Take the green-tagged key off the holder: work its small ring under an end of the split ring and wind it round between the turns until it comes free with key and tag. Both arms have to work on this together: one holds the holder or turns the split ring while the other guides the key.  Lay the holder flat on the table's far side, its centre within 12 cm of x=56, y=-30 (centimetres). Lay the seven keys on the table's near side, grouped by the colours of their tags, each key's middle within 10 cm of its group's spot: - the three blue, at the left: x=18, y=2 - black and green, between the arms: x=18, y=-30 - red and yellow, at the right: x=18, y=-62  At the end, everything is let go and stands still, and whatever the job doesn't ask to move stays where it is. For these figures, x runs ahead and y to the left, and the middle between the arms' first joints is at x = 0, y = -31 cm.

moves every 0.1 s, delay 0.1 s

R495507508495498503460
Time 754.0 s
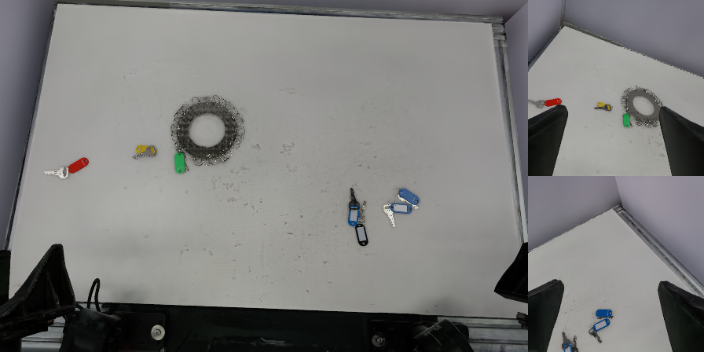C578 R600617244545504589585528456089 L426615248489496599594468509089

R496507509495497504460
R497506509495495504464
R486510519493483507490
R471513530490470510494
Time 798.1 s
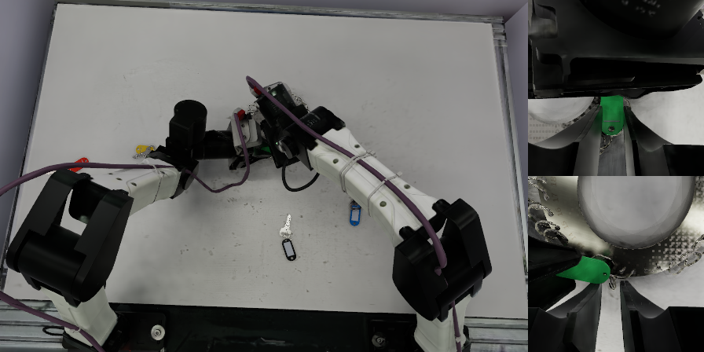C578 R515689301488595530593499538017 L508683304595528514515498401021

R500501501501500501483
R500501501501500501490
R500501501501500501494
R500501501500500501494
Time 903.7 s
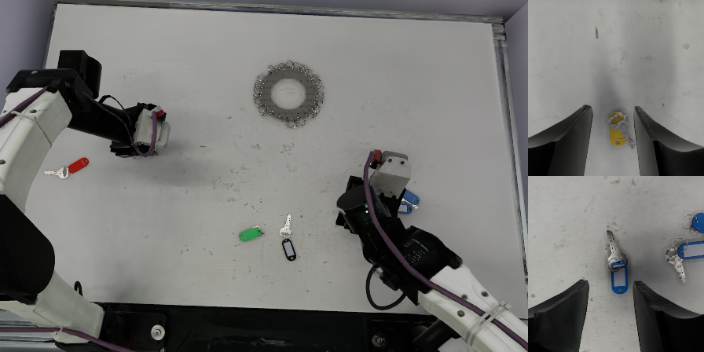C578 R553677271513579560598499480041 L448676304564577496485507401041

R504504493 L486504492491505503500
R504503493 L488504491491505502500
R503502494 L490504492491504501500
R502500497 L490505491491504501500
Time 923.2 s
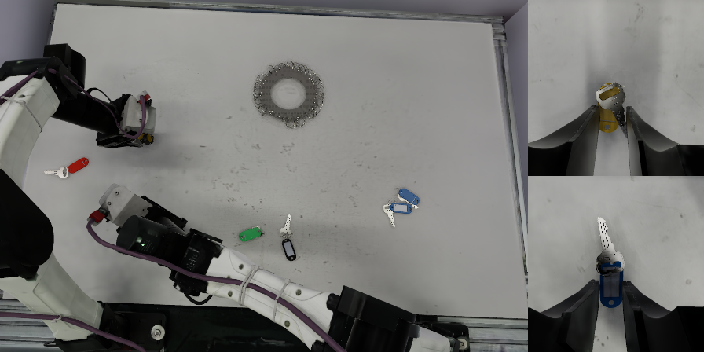C578 R442681262437567538552501585021 L439681308561579497497498400027

R459482487503484505490
R461485487503484504490
R458484489503484505490
R465491490503488504490
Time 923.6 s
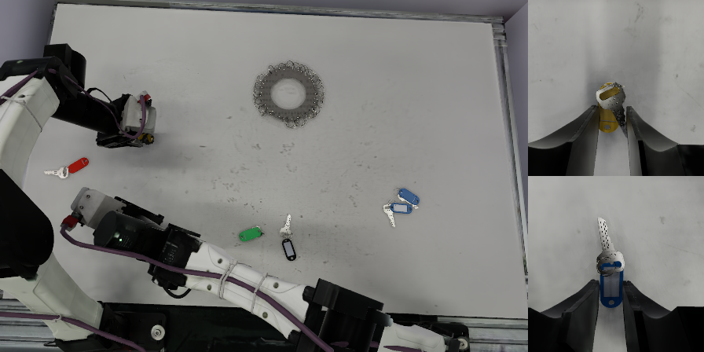C578 R432682262431566531542501591021 L439681308561579497497498400027

R476496490502491503490
R480496492502494503490
R482493493501496503490
R481488495502497504490
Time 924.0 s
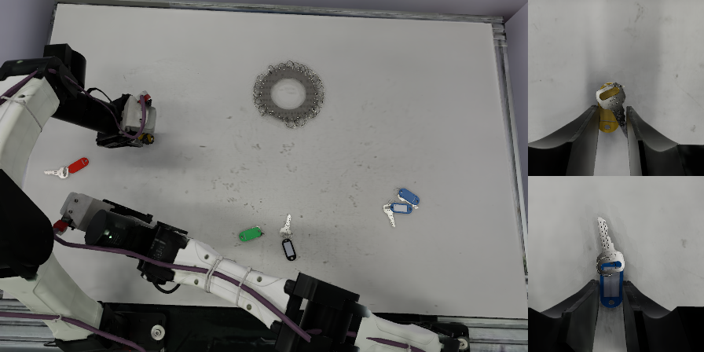C578 R427689261430566527536500593021 L439681308561579497497498400027

R484482495502497505490
R486481494502497505490
R488483494502497505490
R488486494502498505490
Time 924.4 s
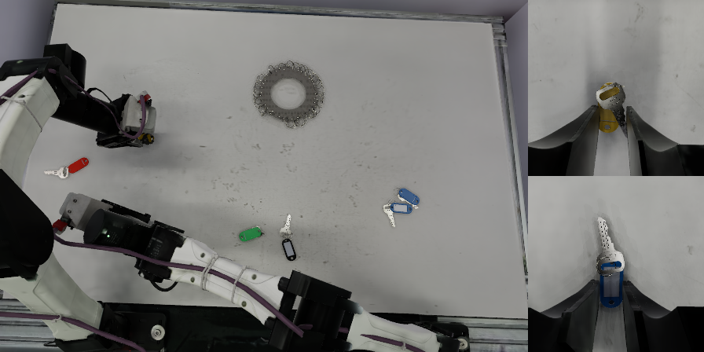C578 R425690261430566527536500593021 L439681308561579497497498400027

R487489494502497505490
R487490494502497505490
R488490494502498505490
R489490494502498504490
R490491494501498504515
R490491494501498503515
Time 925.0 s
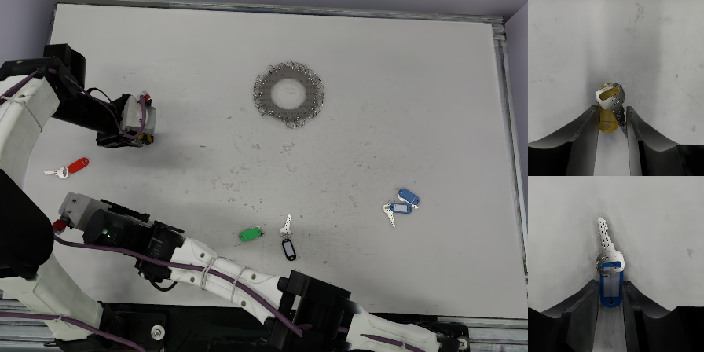C578 R425690262429565527536500593021 L439681308561579497497498400027

R490491493501498503515
R490488494501498504500
R493488496501498503500
R494489499501499503500
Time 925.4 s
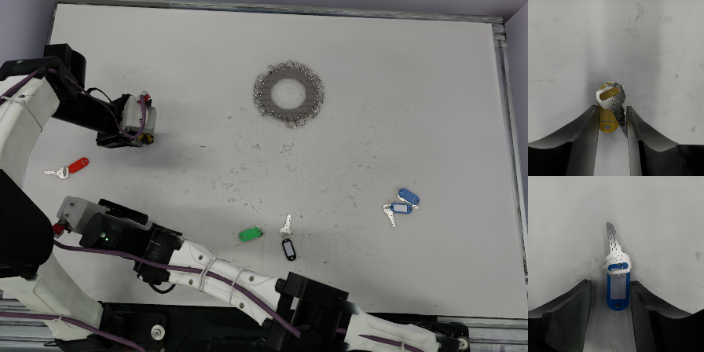C578 R424691259429565526534500594035 L439681308561579497497498400027

R495489502501499503500
R496490503
R498493502
R500496502
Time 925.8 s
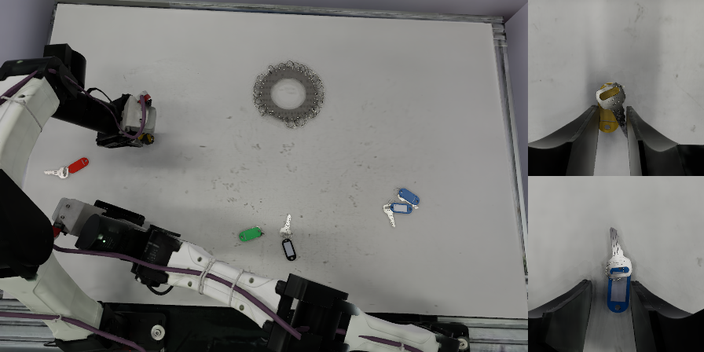C578 R422689259427564526533500594035 L439681308561579497497498400027

R500497502
R500498502
R501498502
R501498502
R501498502
R501498502
R501499501
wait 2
R503484501
R505469502
R506464501
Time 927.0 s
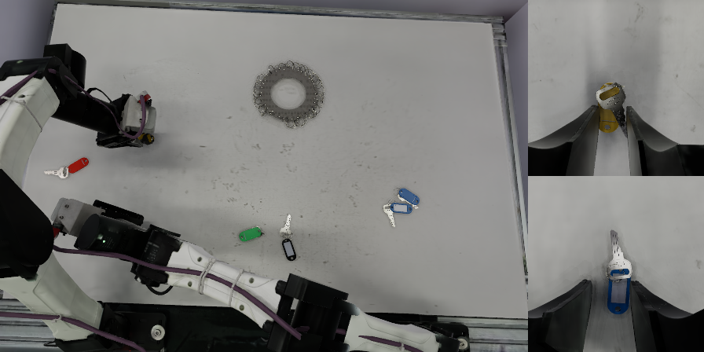C578 R422688259427563526533500594035 L439681308561579497497498400027

R519459504500504500506
R530455508500507500506
R541457511499510500505
R544466515499511500500
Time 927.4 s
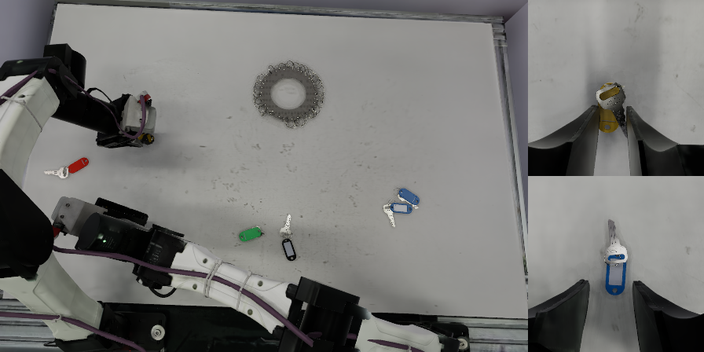C578 R427682259429565526534500594040 L439681308561579497497498400027

R546480517499513500500
R547491517499514499500
R536496513499512500500
R534493513499512501500
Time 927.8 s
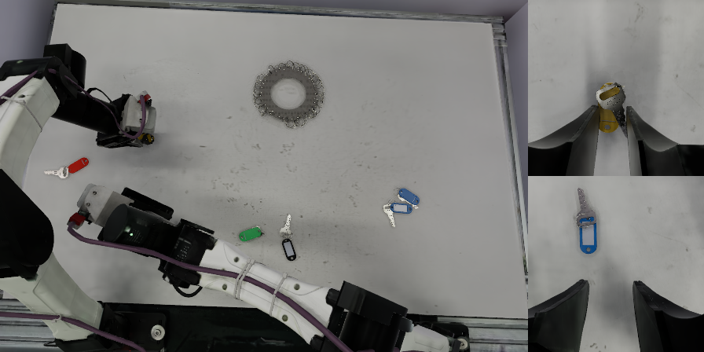C578 R442677263433567531542500591041 L439681308561579497497498400027

R535489513499512502500
R543488515499514501500
R534486513500512501500
R535486515500512502500
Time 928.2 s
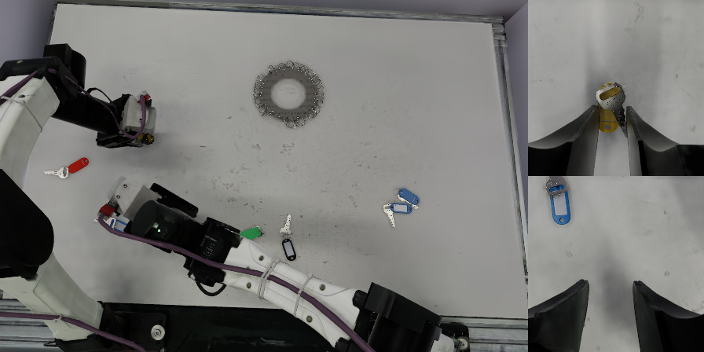C578 R453677265437569535549500587041 L439681308561579497497498400027

R537490514500512501500
R547496513499513499500
R537495510499512500500
R537493512500512501500
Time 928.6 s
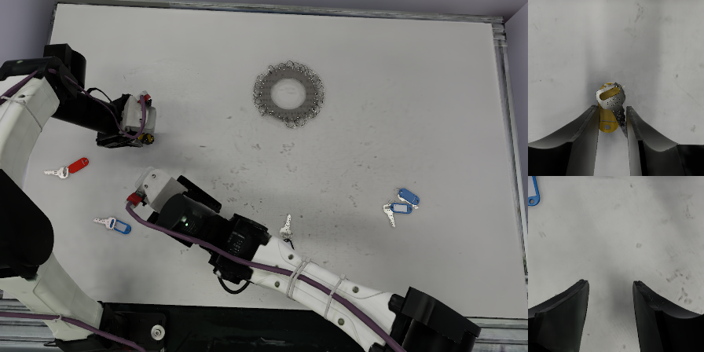C578 R465675268440570540556500583041 L439681308561579497497498400027

R539493513500512501500
R547496513499513499500
R537495510499511499500
R538495512499511500500 L514499496
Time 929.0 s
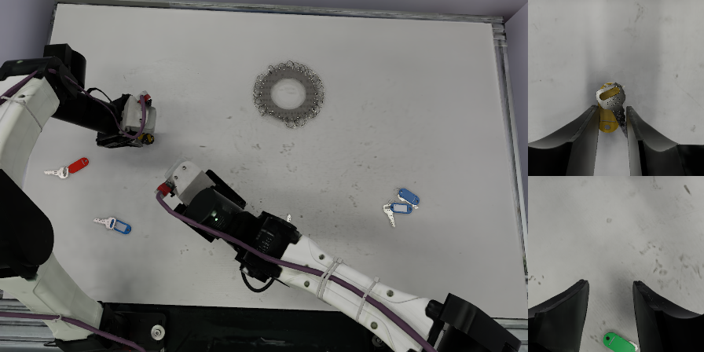C578 R476674271444570545563500578041 L439681308561579497497498400027

R541498509499511499500 L528498491500499499490
R550502508498511498500 L540496488501498498490
R540500506498510498500 L537490494504498498490
R540499509499510499500 L537486499506497498490
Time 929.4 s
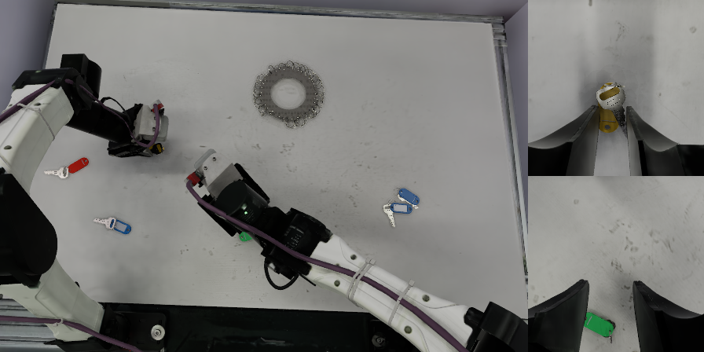C578 R489673275449570549569500572041 L448683302561579493497494400027

R541500507498510498500 L537488501506495497490
R550505505497510497500 L543492497504495497490
R540503504498508498500 L536493499503496497490
R542503504498508497500 L538491500504496497490
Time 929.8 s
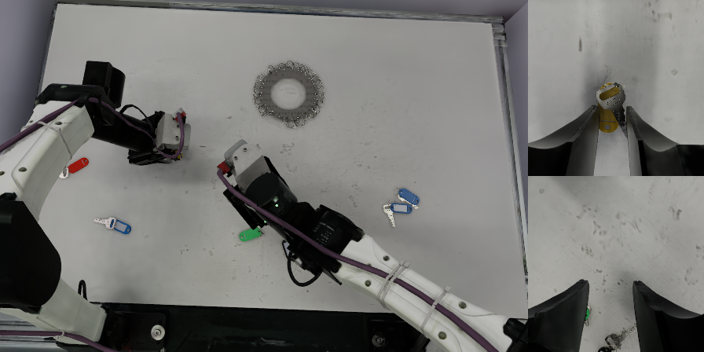C578 R501671278453570554575501566041 L459681297562578495499494400027

R543505502497507497500 L537491500505495496490
R549507502496507496500 L543491496504495496490
R541507500497505496500 L537490499505496497490
R543507500496506496500 L539489501505496496490
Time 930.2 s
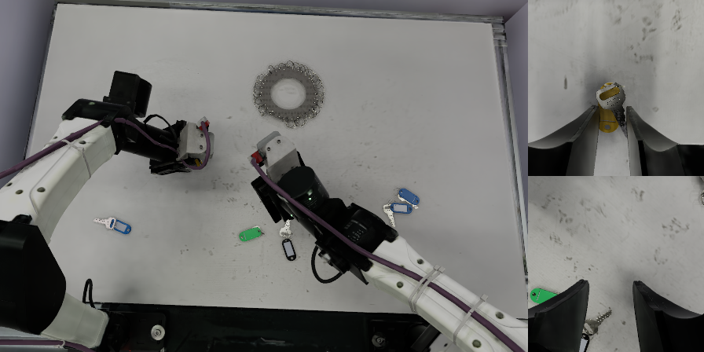C578 R511670281456570557580501560041 L468681294563578496501494400027

R544509498495507495500 L538490501505495496490
R550511497493509495500 L543491497504494496490
R543510497494508495500 L537491500505495496490
R543510496494508495500 L538490501505495496490
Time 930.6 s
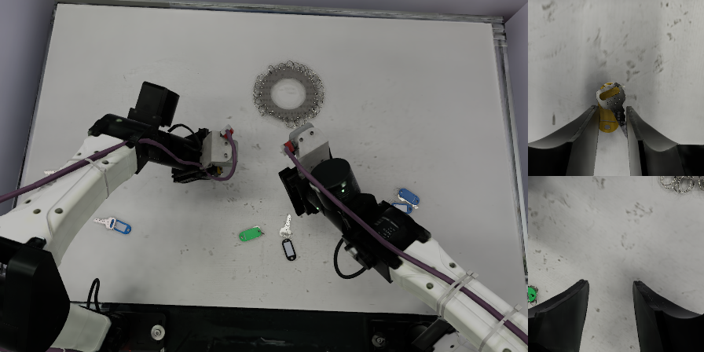C578 R525669284463570561586501551041 L481680288565576497503494400027

R544512495493507495500 L537490503506494497490
R550513495492509495500 L542491500506494497490
R543512495492507495500 L535491502506494498490
R542512493492507495500 L536491503507494498490
